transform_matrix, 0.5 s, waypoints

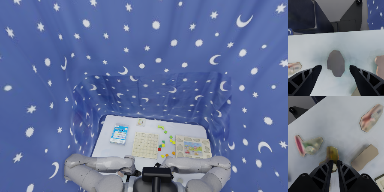R 176 -104 42, 0 0 -100, 61 79 0, 10. L 149 130 41, -6 -7 -100, 13 99 -8, 55. Camera -58 62 1242, 64 2 -77, 5 -100 2
right matrix: -0.792 0.610 0.002 0.176 0.610 0.792 -0.004 -0.104 -0.004 -0.002 -1.000 0.042; gripper: 0.010
left matrix: -0.990 0.130 -0.061 0.149 0.134 0.988 -0.075 0.130 0.051 -0.082 -0.995 0.041; gripper: 0.055

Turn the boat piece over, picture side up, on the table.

right matrix: -0.792 0.610 -0.002 0.176 0.610 0.792 -0.007 -0.104 -0.003 -0.007 -1.000 0.019; gripper: 0.005
left matrix: -0.995 0.097 -0.036 0.147 0.100 0.991 -0.088 0.129 0.027 -0.091 -0.995 0.019; gripper: 0.054
